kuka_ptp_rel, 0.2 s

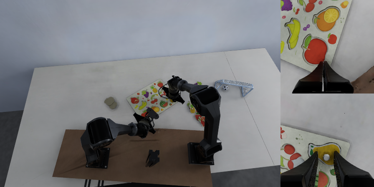R joints 21 118 -67 -9 40 71, 345 -182 19, 10 -9 -99, -69 -72 0, 26. L joints -64 105 -46 53 31 -71, 198 8 19, 47 -9 -88, -65 -71 -27, 0. Camera -98 40 976, 46 -1 -89, -3 -100 -1

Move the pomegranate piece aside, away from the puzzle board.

R: PTP_REL {A1 -1.13, A2 -3.97, A3 0.70, A4 0.86, A5 3.86, A6 0.57}
R: GRIP(26.4)
L: PTP_REL {A1 -0.03, A2 0.06, A3 -0.26, A4 -0.87, A5 0.29, A6 1.02}
